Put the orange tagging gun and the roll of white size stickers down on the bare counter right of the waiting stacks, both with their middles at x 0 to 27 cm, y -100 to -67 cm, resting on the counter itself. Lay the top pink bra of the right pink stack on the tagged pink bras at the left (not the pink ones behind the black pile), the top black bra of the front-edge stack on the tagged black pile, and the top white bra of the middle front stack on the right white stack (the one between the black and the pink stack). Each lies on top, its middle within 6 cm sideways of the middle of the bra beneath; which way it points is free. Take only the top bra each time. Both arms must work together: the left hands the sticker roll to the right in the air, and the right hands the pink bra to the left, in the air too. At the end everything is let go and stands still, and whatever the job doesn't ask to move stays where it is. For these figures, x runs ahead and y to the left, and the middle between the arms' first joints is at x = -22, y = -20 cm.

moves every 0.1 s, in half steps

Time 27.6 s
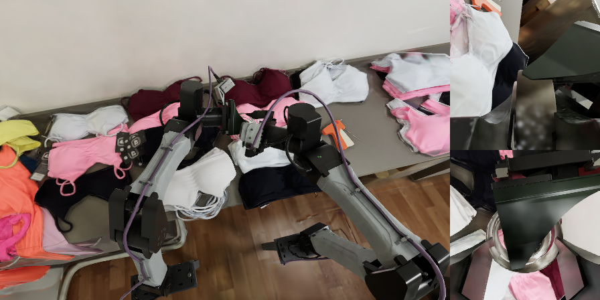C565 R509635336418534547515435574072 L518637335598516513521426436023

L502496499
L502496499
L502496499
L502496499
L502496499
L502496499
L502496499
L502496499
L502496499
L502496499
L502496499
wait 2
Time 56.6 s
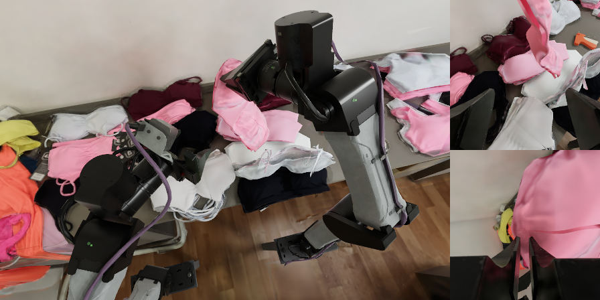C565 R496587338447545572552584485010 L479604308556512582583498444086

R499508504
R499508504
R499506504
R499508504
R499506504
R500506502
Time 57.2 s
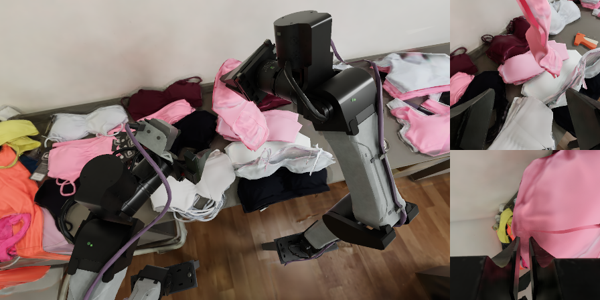C565 R496587338447545572552584486010 L479604308556512582583498444086

R500504502
hold
hold
hold
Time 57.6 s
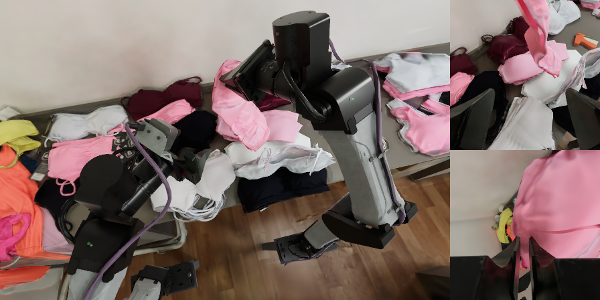C565 R496588338447546571552584485010 L479604308556512582583498444086

L509500504500496500500
L520500509500490500500
L527500515500486500500
L525500523500480498500
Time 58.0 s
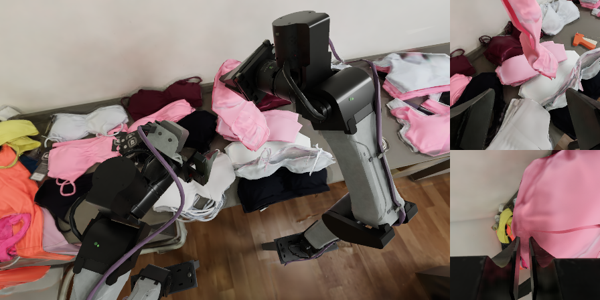C565 R495588338447546571552584485010 L484604307555512583583499445086

L520500529500476498500
L520496529500474498500
L522494530501472496500
L521490532501470496500
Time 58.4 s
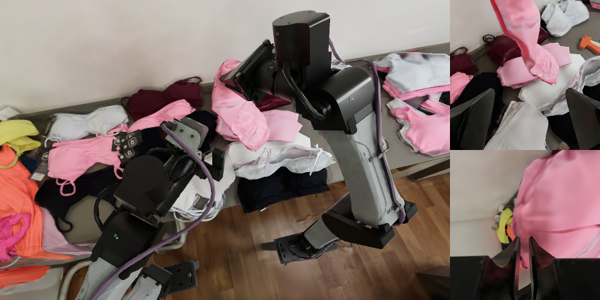C565 R495588338447545571552584486010 L490605310548513587588500452086

L520490544501474496500
L519490556501476496500
L517492568501482496500
L519494568501488494500
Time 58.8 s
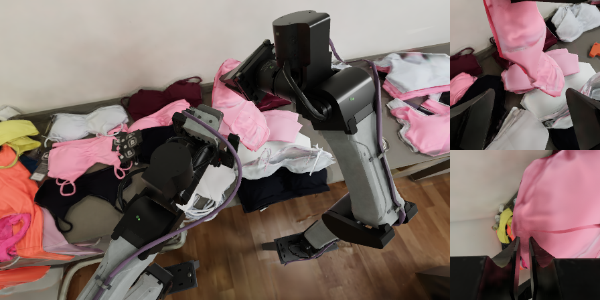C565 R496587338447545571552584486010 L494605316540514590591501459086

L512494546501492494500
L511490542503494495500
L509488539503496495500
L512488544503496495500
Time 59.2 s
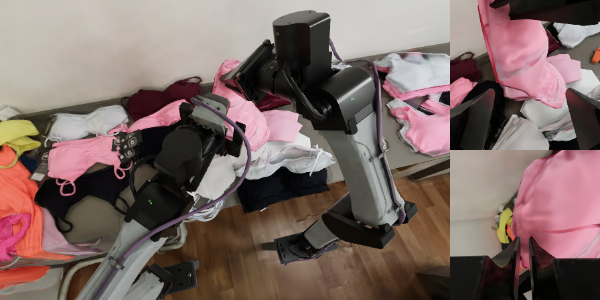C565 R496588338447545571552584486010 L497604323539513591592500461086

L508496535
L505498530
L504496528
L503494530
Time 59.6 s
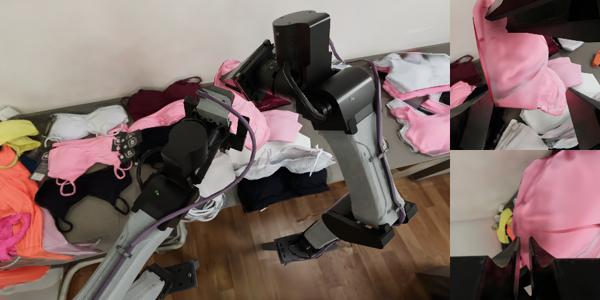C565 R496588338447546571552584485010 L499604327539512591592500461086

L503498530
L503500530
L503500530
L504500528
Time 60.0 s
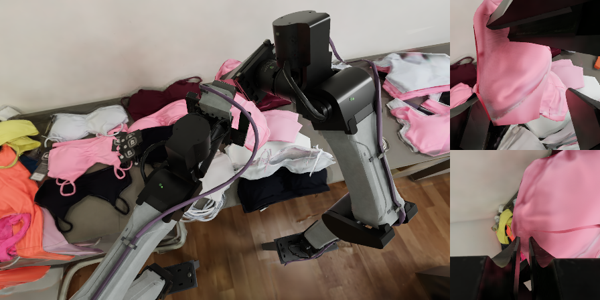C565 R496588338447546572552584485010 L499604330537513592593500462086

L501500521500500498460
L503498515501500496460
R497500495 L505496512501502496460
R496500493 L508498510501502496460
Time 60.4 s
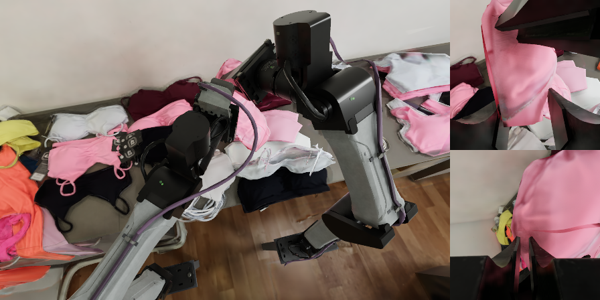C565 R496588339448546572553584485010 L498604331536513592593500464036

R497500495 L508498510500502498460
R494502492 L510498509501504496471
R492502492 L510496509501504496473
R492502492497496503491 L509496506500504498473
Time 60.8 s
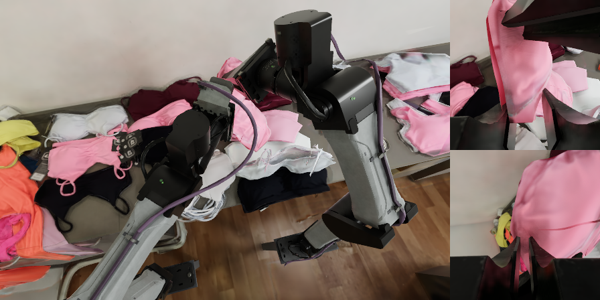C565 R497588340450545574553583485010 L498604332535513593593500464028

R490502489497494503490 L509496504502504499473
R490502489495494503491 L508496502
R489504487495494503491 L508496500
R489502487495494503491 L506498499
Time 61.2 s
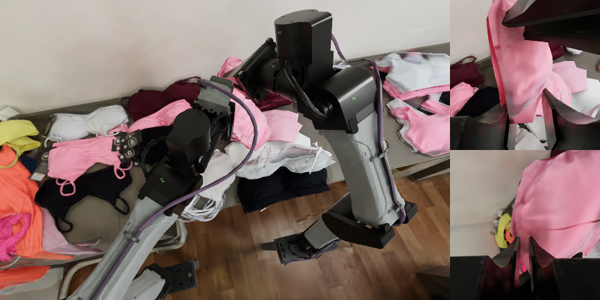C565 R497587340450545574553583485010 L498604332536513593593499464028

R489502487495494503491 L506496501
R490502489495494503491 L506496501
R490502489495494503491 L506496501
R491502487495494503491 L506498501
R490502489495494503491 L506496501
R490502489495494503491 L506498501
R491502487495494503491 L506496501
R490502489495494503530 L506496501
R490502489495494503530 L506496501
R490504489496494501524 L504494499
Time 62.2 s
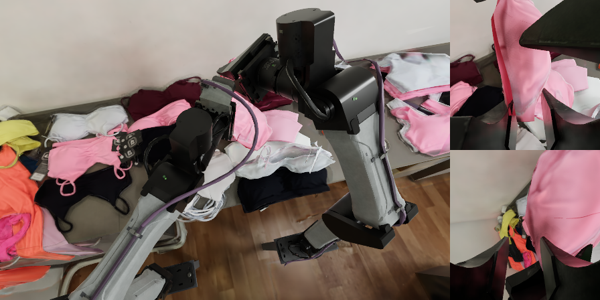C565 R496586339446544572551585486038 L499606333536515592593500464026

R499514498 L499482494505502497475
R500512500 L500482492505502497475
R501510502 L500482492505502497475
R501510502 L500482492
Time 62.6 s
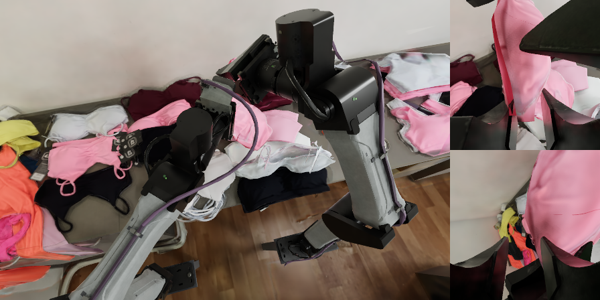C565 R496586338446545571551585486038 L499606333536515592593500464026

R501510502 L500482492
R501508502 L500482492
R518498484 L470478497505494497490
R535488465 L438474500505488495490
R549478450 L415472504503482495490
R567488454498502491500 L394474505503476497490
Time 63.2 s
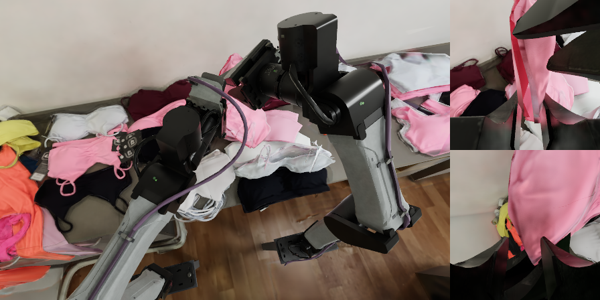C565 R497587333444547568552584485038 L494601333536510593593498464014

R582488474505502489500 L387492510497470497482
R587498488506504485500 L394506514492470498492
R587500506512504484500 L398524515485470501492
R581504513514502483500 L401534517484472500492
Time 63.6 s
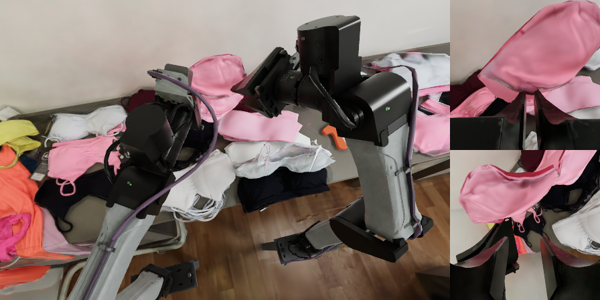C565 R505590329446554564559579483038 L479595335526504597597497474009

R572502517514502485500 L408536515482472500492
R571500521516500485500 L405534512482472500492
R573502520518500484500 L401534511480472497492
R570502519518500486500 L405534510480472497492
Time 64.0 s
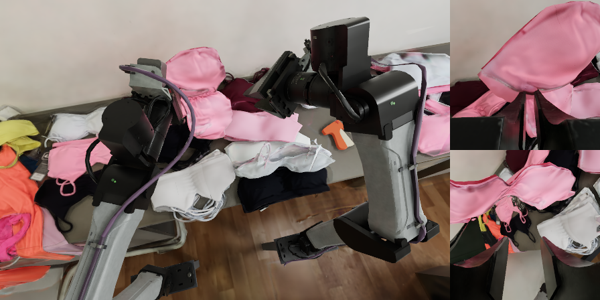C565 R512595331449559562565574484038 L466594338516503599599496484009

R572500517518500484500 L402540514480472497492
R572496517518498484500 L404550516476472496492
R572498517518500484500 L405556518476472496492
R572504517517500481500 L402558524474470496492
